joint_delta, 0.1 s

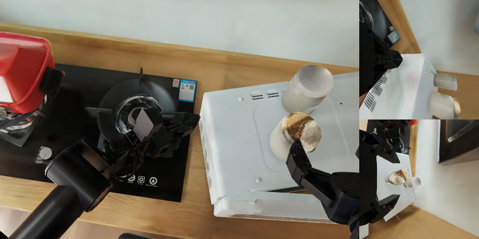R joints 7 -50 -25 -155 -124 60 -73, 371 -221 385, 79 14 -60, 16 -99 -1, 103. L joints 5 21 -22 -114 8 27 -17, 457 19 135, 67 -62 -41, -68 -73 0, 0. Camera 158 -10 890, 36 8 -93, 23 -97 0

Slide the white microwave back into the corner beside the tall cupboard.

L498499499506500491497500
